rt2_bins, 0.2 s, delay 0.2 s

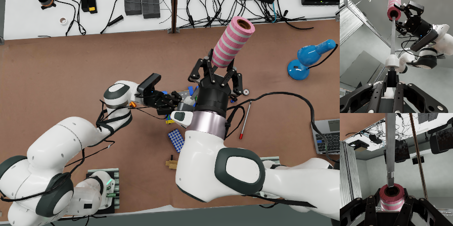R 444 -79 738, 93 -32 -18, 35 92 18, 57. L 353 10 508, -39 -81 44, -67 57 47, 23. Camera 237 72 1203, 14 -1 -99, -7 -100 0

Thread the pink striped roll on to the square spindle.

0 128 128 128 127 128 128 208 128 128 128 128 128 128 255
